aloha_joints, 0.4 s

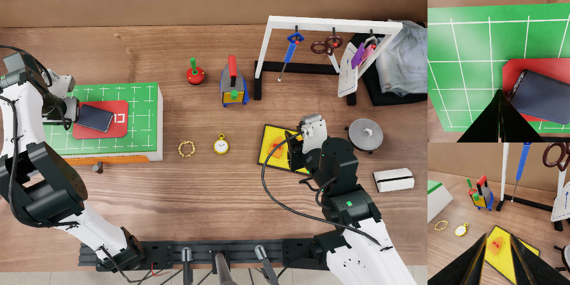R joints 14 46 26 -10 -3 -2, 287 -171 184, 83 25 -50, 29 -96 0, 35. L joints 26 113 94 -63 2 27, 365 427 122, 14 2 -99, 0 -100 -2, 0. Camera 25 35 903, 32 0 -95, -2 -100 0
[0.454, 1.968, 1.642, -1.107, 0.043, 0.464, 0.00, 0.252, 0.801, 0.456, -0.177, -0.050, -0.027, 0.37]

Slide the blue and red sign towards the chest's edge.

[0.359, 1.901, 1.540, -1.078, 0.039, 0.355, 0.00, 0.485, 0.829, 0.507, -0.222, -0.012, -0.015, 0.37]
